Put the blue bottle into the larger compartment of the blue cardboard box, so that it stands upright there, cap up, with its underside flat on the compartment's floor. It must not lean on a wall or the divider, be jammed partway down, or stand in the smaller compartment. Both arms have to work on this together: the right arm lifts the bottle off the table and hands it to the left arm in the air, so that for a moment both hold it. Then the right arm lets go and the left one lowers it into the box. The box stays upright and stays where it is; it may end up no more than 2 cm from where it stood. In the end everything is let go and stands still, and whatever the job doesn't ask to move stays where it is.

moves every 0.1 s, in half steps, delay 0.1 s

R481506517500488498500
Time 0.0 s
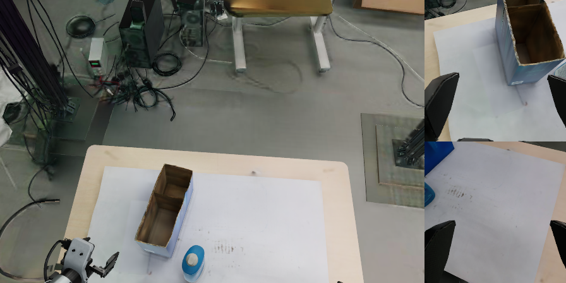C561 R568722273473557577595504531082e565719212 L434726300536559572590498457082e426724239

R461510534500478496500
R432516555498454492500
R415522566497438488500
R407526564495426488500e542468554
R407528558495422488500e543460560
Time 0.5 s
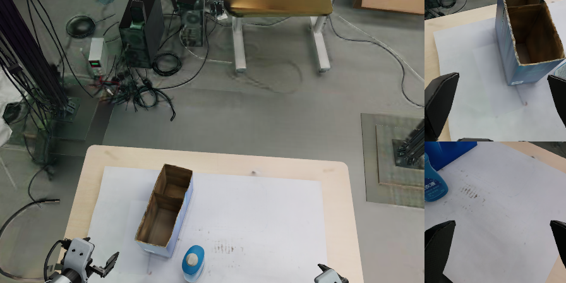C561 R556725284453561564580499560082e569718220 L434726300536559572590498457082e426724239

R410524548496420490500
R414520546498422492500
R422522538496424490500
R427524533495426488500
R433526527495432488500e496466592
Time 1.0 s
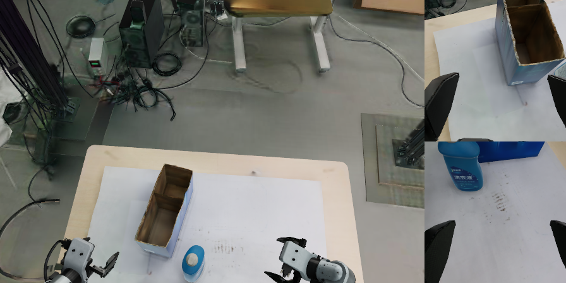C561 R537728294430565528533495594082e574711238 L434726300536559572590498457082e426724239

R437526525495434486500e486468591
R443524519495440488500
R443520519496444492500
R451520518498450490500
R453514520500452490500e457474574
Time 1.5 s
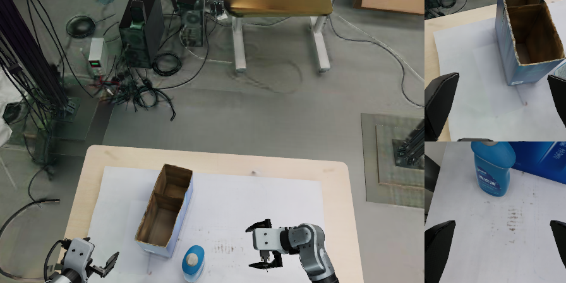C561 R524733299429571494488497599082e569706257 L434726300536559572590498457082e426724239

R455514520500454490500e457460570
R451512516500456492500
R449514514498458494500
R451510514500462496500
R457508514500468496500
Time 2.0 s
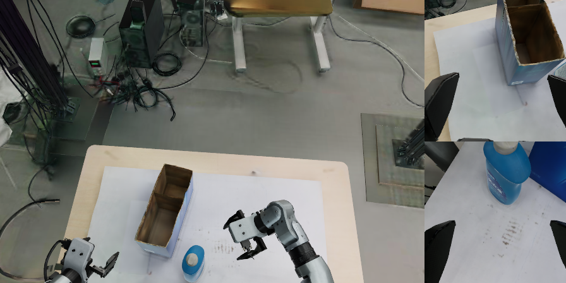C561 R513737303441575471456500590082e558701271 L434726300536559572590498457082e426724239

R460510510500472498500
R466506510502478498500
R470504509502484500500
R476500509504488500500
R480496509504492500500
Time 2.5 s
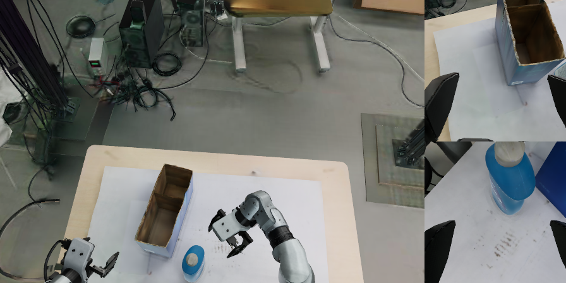C561 R506741303448576460442503581082e546697278 L434726300536559572590498457082e426724239

R484494509504494502500
R484494509504494502500
R484494509506492502500
R484494509506494502500
R488490511506496502500
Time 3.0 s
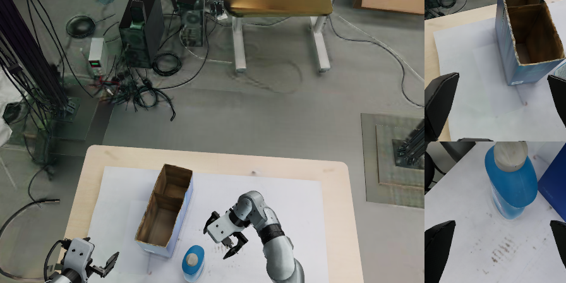C561 R504744302451576457438504578082e541697279 L434726300536559572590497457082e426724239

R493484512
R495482512
R495482512
R495482512
R493482512
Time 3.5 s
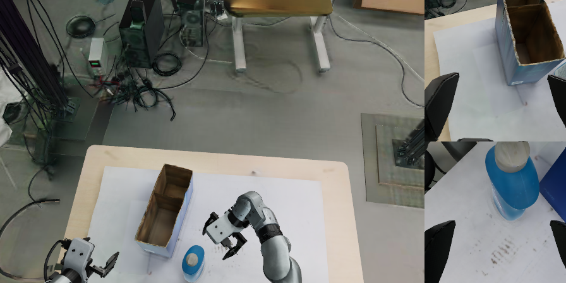C561 R504744302451576457437503578082e539697280 L434726300536559572590497457082e426724239

R494488508
R498494506
R500496504
hold
hold
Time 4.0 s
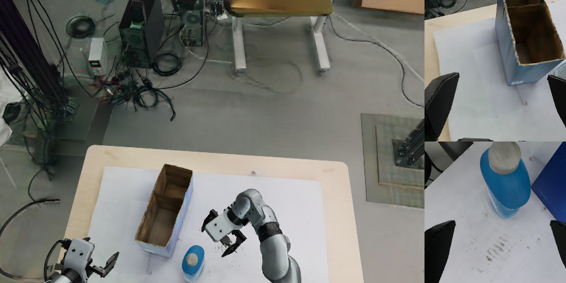C561 R503742304450576459437501578082e539696280 L434726300536559572590497457082e426724239

hold
hold
R484516491
R469534481
R453560468
R446576458
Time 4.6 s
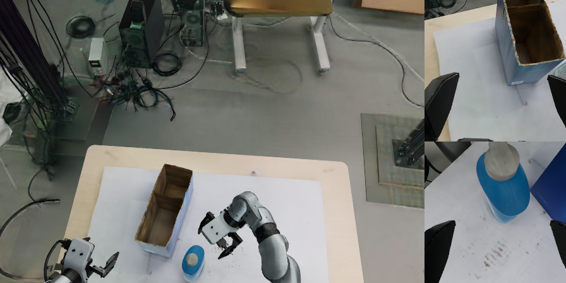C561 R498746301450576459437500578082e538697280 L434726300536559572590497457082e426724239

R450580456
R456572462
R471552473
R481536483
R496520494500502496494
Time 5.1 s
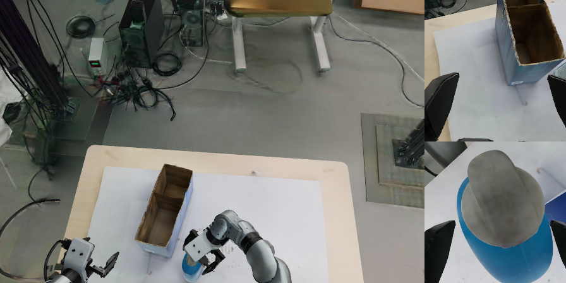C561 R489759294451576459437501577082e534702279 L434726300536559572590497457082e426724239

R498512496498500498494
R502508498
R502504498
hold
hold
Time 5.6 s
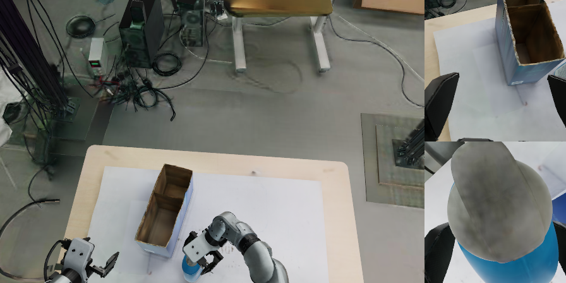C561 R489760294451577459437502578077e533703278 L434726300536559572590497457082e426724239

R500502496500500500460
R500502498500500500460
R500502498500500500460
R500500500500500500460
R498500500500500500460
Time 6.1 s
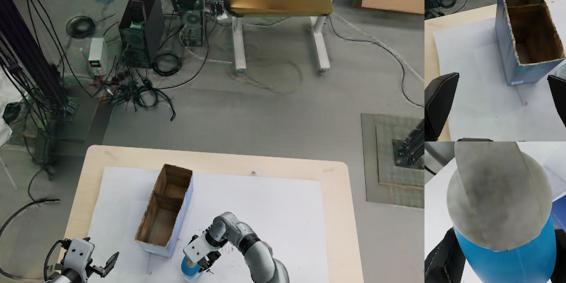C561 R489760294451577458437502577054e533703278 L434726300536559572590497457082e426724239

R498502500500500500460
hold
R500500500500500500460
R500500500500502500460
R500500500500502500460
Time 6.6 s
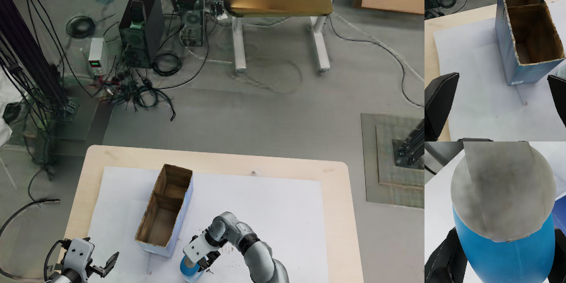C561 R489761293451577458437502577052e533703278 L434726300536559572590497457082e426724239

hold
hold
hold
R500490500 L521482517500512498494
R500478500 L540466536502522496494
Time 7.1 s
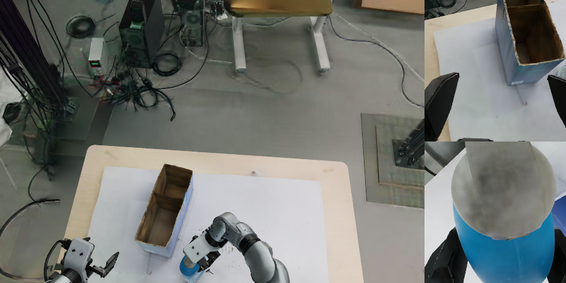C561 R489760294451577459438502578051e534701279 L434725301537558572590498456080e425722242

R502458498500502500490 L572440547504548492488
R502444498500504500490 L592428546502566490491
R500436498498514502490 L600420532502580490487e481422569
R496434494496520504490 L599424516499584488491e489418559
R496430496496528504490 L594430498499582488493
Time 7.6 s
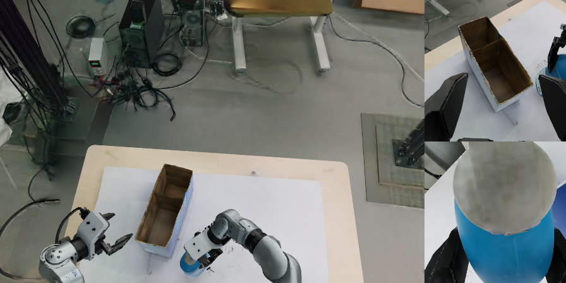C561 R491750295449578464444502583049e541691279 L452708310569553549560496420061e423711256

R496426494496532504490 L590430492501578486500
R498418496496540504490 L575444485502568490500
R498412496498546504490 L563454483500558492500
R502404498498554504490 L555464481500548494500
R506398498496558504490e546440458 L553464482500544494500
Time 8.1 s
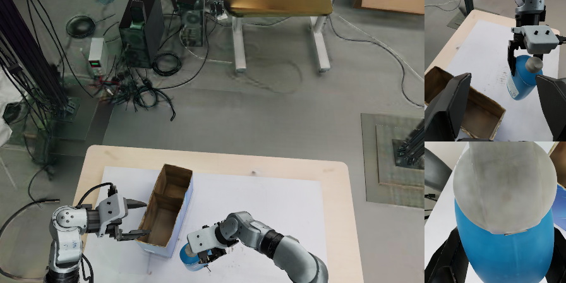C561 R492733297440579484474500597049e550676275 L468694308588546512516497401059e424697266

R512392499496560504490e544446454 L555466477500542494500
R516386501496558504490 L559464475500540494500
R518402503498542504490 L569476471498538492500
R520424503496530504490 L575482471500534492500
R512458501496514504490 L551490480500522494500
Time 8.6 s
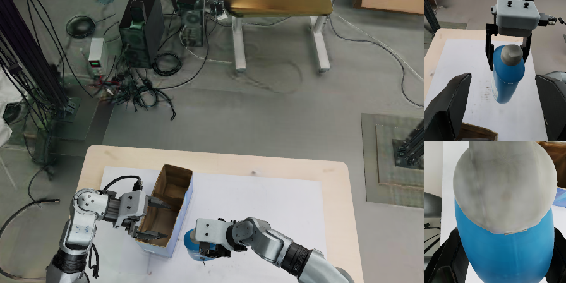C561 R497713299439579508513501599049e557665267 L482689303589543486487496401059e427690270

R502476500498506504490 L524488489502510498500
R496486502 L506490496e498488498
R494486502 L504488496
R492486502502498506490 L504488496
R492486502502498504490 L504488498504502496500
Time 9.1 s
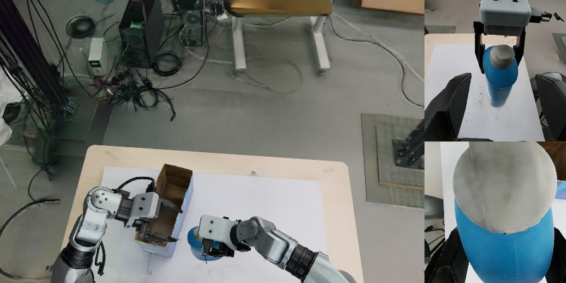C561 R499712299439579509517502599049e558664265 L485689301589543483483496402059e429689272

R494488500 L502488500
R496492502 L502492500
L500496500
hold
hold
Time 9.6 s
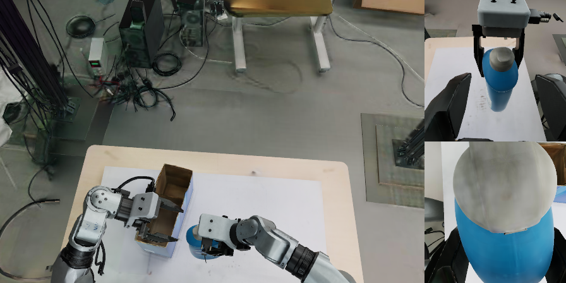C561 R498710299438578509516501599049e558664265 L485687301589542483482498402059e429690273

hold
L518514499500506496500
L538528496500514492500
L558538489498514492500
L565534485500510494500
L551524486
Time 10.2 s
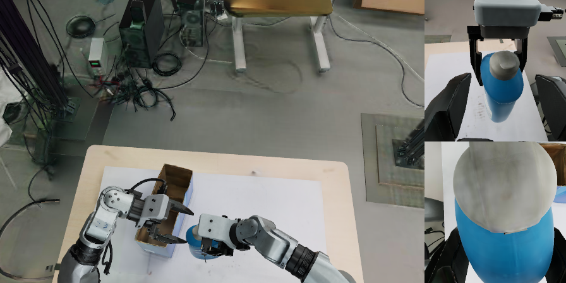C561 R498710299438578509516501599049e558664265 L493693300590538477476498403059e431693275

L536516490
L516508495500500500489
L508504496500500500489
L502504498498500500493
hold
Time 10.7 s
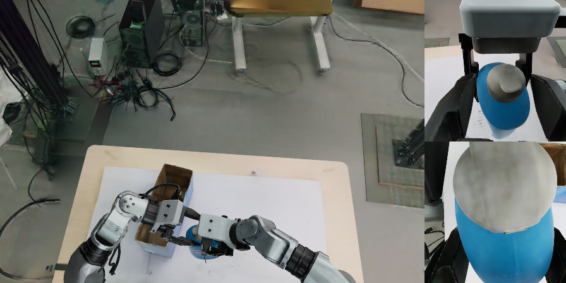C561 R498710299438578509516501599049e558664265 L498695299590538477475499403048e433695276

hold
hold
L500502498500500500460
L500500500500500500460
L502500500500500500466
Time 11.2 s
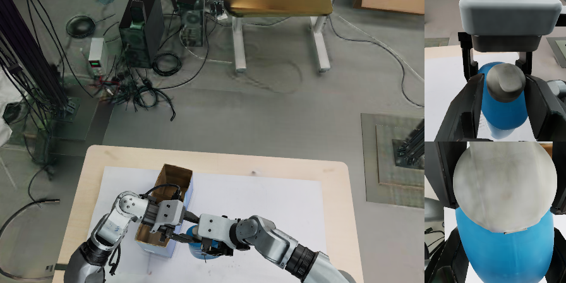C561 R498710299438578509516501599049e558664265 L498695299590537476475498403032e433695276

L502500500500500500469
L502500500500500500469e498492498
L500500500500500500469e496492498
hold
hold
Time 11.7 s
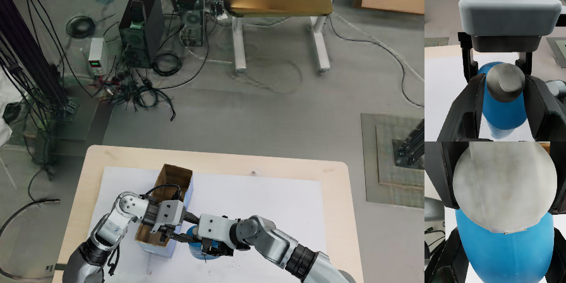C561 R498710299438578509516502599049e558664265 L498695299590537476475498403032e432695276

hold
hold
R500500500502500502516
R500500500502500502516
R500500498500500500514
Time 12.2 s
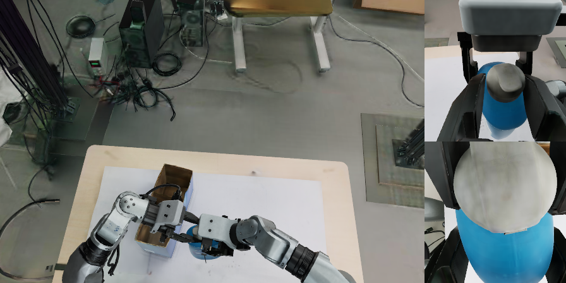C561 R497709299437577510515500599062e558664265 L498695299590538476475497403032e432695276

R504508496
R506506498
R502504500
hold
R524494497500500500510
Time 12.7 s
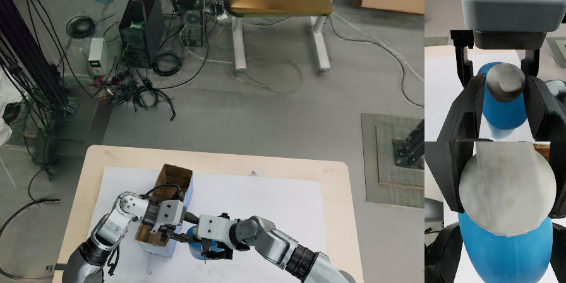C561 R497710299438578509516501599063e559664263 L498695299590538476475497403032e432695275

R546486492500500500510
R579474486500500500515 L483500513500486502490
R595470482500498498510 L465502528500474502490
R591472482500498498506 L448506542498452502490
R573480483 L442510549498440502490
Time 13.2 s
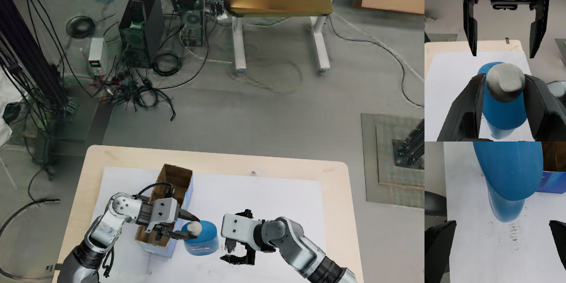C561 R513703297436576511518502598081e566664256 L493695303592539490490498401032e429694272

R540492490 L442508547498434504490
R518500495 L448504542500434502490
R504504500 L456502536500438502490
L457500534500440502490
L459498532500446500490
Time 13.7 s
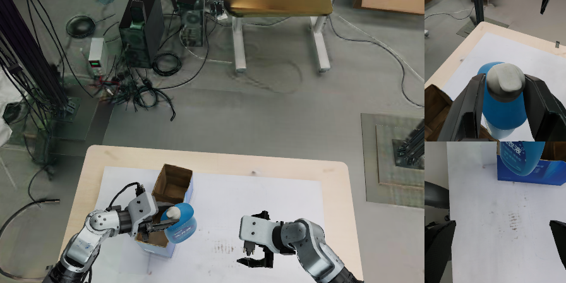C561 R518702296436577510517502598081e569665251 L480697314584542535540498408032e422692262

L455502534500446500490
L452502536500446502490e493506486
L450500538500446502490e498510496
L448504538500452502490
L446510538498458502490
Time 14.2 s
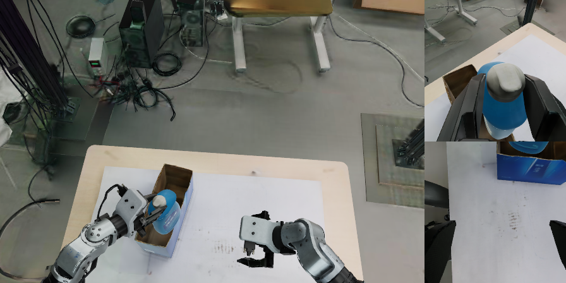C561 R519702296437577510517501599081e569665251 L470698322563543565572499431032e420692258

L465508526498474500490
L481504513498488500490
L492506504
L494506502
L494506502
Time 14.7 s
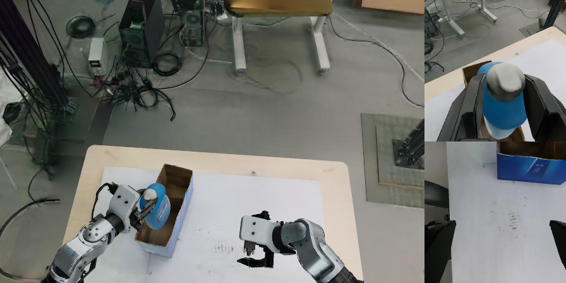C561 R519702296437577510517502599081e569665251 L466698325556543570579498438032e420692258

L494506502
L496504502
L496502502
hold
hold
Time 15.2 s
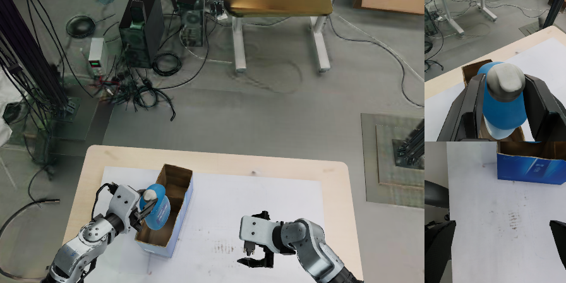C561 R519702296437577510517502599081e569665251 L466699325556544570579498439032e420693258

hold
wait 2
L498518504
L496536506
L498566506
L504580504
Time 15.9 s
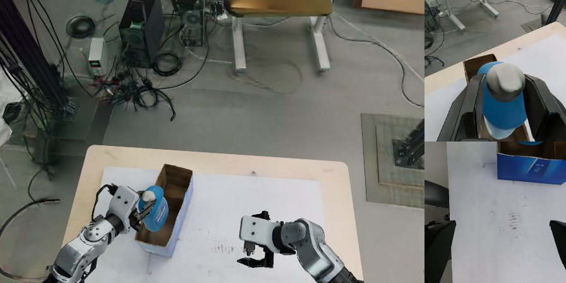C561 R519702296437577510517502599081e569665251 L464707325555546570580497440032e420697256

L504594504508500500490
L506594504510500500490
L504600504508502502490
L506604502508504502490
L504598502504504502490e521566483
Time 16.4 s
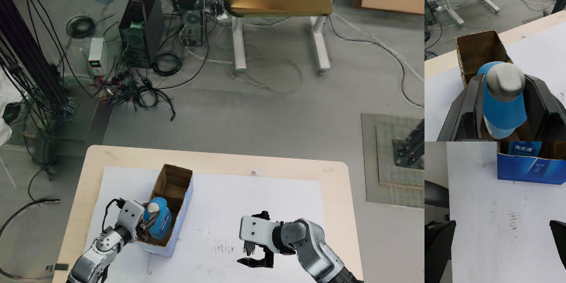C561 R519702296437577510517502599081e569665251 L464731326555544571580497440032e421710251

L504586500e523558485
L504560500
L504544498
L508520498
L510508498
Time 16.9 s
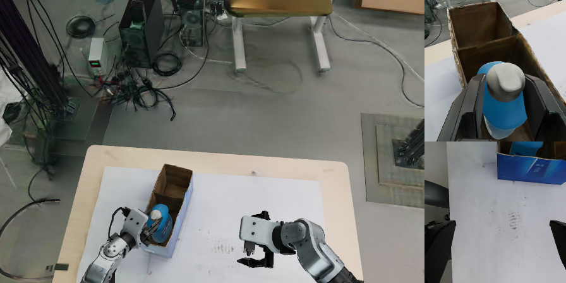C561 R519702296437577510517502599081e569665251 L464744326554544572580498440032e424719249

L508502496
L508502496
L508502496
L508502496
L508502496
L506502496
L506502498
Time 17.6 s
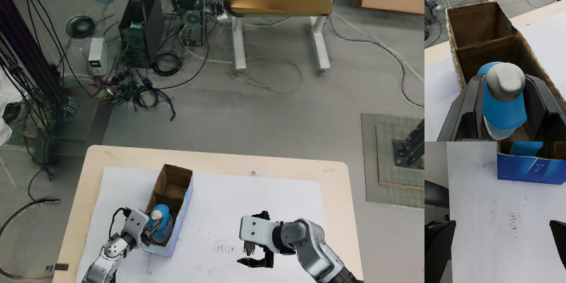C561 R519702296437577510517502599081e569665251 L464744326555544572580499440032e424719249

L504502498
L504502498
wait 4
L500502500500500500516
L500502500500500500516
L500500500500500500514
L494496502
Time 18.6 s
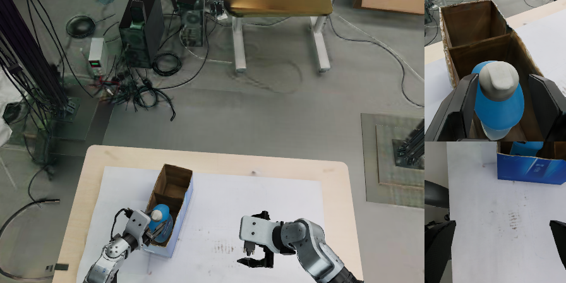C561 R519702296437577510517502599081e569665251 L466744325556544570579497439047e424719249

L494496502
L494496502
L496498502
L490488490502498500508
L481476477500498500508
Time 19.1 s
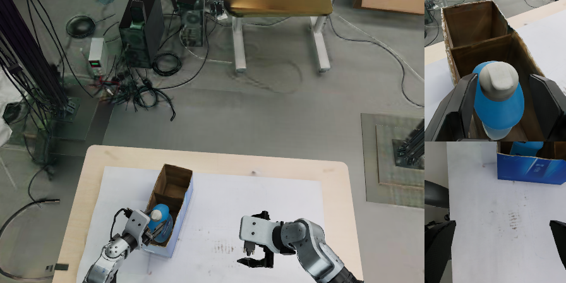C561 R519702296437577510517502599081e569665251 L464744325555544571580498440050e423718247

L472454465502500500508
L472438459
L474430461
L478426465
L485436475
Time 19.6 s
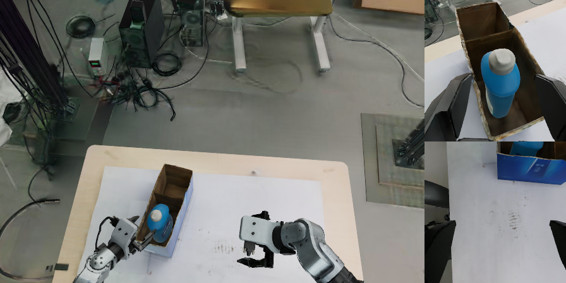C561 R519702296437577510517502599081e569665251 L457734316554545571580499440057e419711240

L487450483
L494470492
L498486496
hold
hold
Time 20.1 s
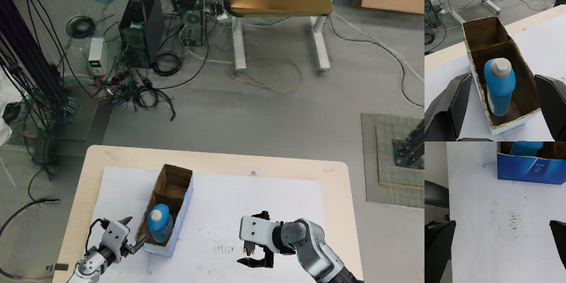C561 R519702296437577510517502599081e569665251 L456728314554543572580500440057e418708237

hold
L500504498
hold
hold
hold
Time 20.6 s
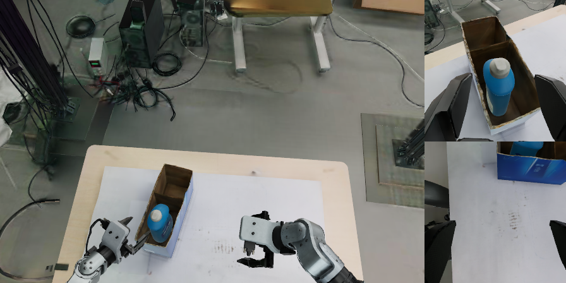C561 R519702296437577510517502599081e569665251 L456728314555543572580499440057e418708237

hold
hold
hold
hold
hold
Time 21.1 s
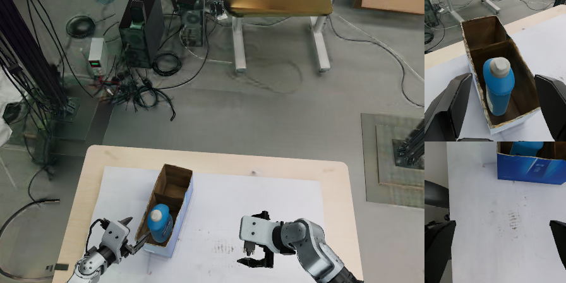C561 R519702296437577510517502599081e569665251 L456728314555543572580499440057e418708237

hold
hold
hold
hold
hold
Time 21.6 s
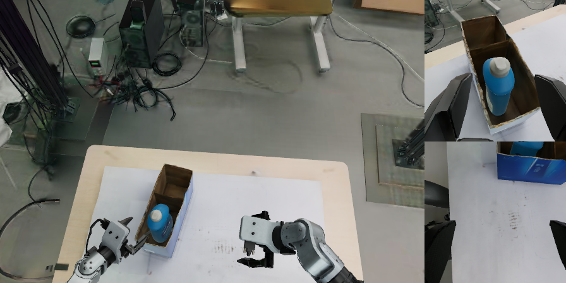C561 R519702296437577510517502599081e569665251 L456728314555543572580499440057e418708237

done
